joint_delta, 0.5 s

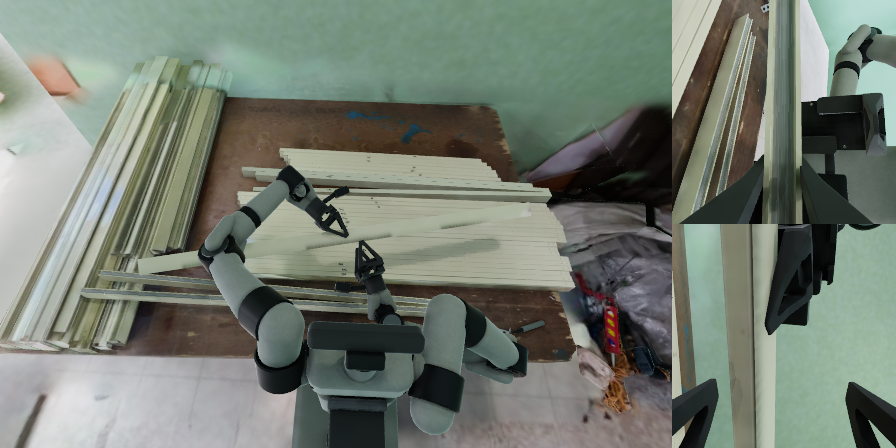R joints -5 54 -74 -141 -84 52 18, 346 -11 272, 90 36 24, -23 -7 97, 76. L joints -61 37 -53 -83 48 66 -89, 394 37 266, -52 -76 -39, -47 -12 87, 18. Camera -149 43 1185, 53 2 -85, 4 -100 0

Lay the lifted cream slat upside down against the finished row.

R500500500500500500500501 L486492456516579538479482
